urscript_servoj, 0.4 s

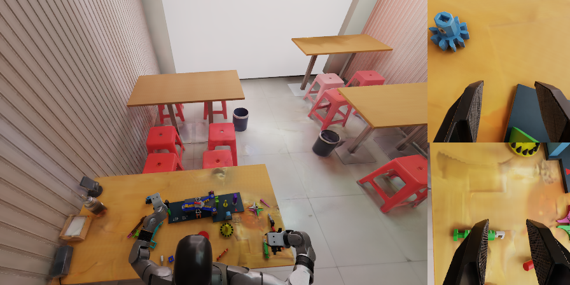R joints 56 -87 -37 16 46 -46 76, 148 -302 132, 24 58 -77, 97 -8 24, 31. L joints -45 52 -20 8 -98 39 55, 396 234 76, 69 17 -70, 36 -92 13, 45. Camera -74 -67 1085, 67 -2 -74, -6 -100 -3
servoj([0.9835, -1.5229, -0.6513, 0.2767, 0.8037, -0.7949, 1.3344]) # right
rq_move(158) # right
servoj([-0.7808, 0.9116, -0.3555, 0.1389, -1.7145, 0.6789, 0.9561]) # left
rq_move(115) # left

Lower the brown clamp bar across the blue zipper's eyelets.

rq_move(157) # right
servoj([-0.4477, 0.9288, -0.1627, -0.1058, -1.7370, 0.4042, 1.3899]) # left
rq_move(113) # left
